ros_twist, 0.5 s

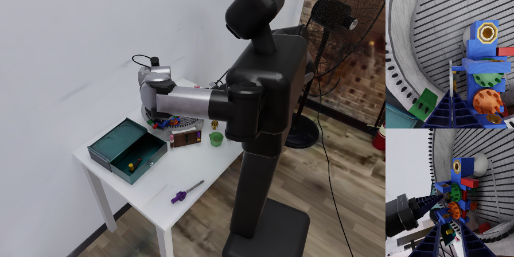R 316 -94 159, 83 33 -46, -41 -19 -89, 29. L 442 -20 115, 10 -25 -96, -92 -38 0, 4. Camera -151 858 1044, 31 -65 -70, -90 -44 1

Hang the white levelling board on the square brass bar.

right_twist: {linear: {x: 0.000, y: 0.000, z: 0.000}, angular: {x: 0.00, y: 0.00, z: 0.00}}
right_gripper: {position: 0.029}
left_twist: {linear: {x: -0.001, y: 0.001, z: -0.008}, angular: {x: 0.00, y: 0.00, z: 0.01}}
left_gripper: {position: 0.000}
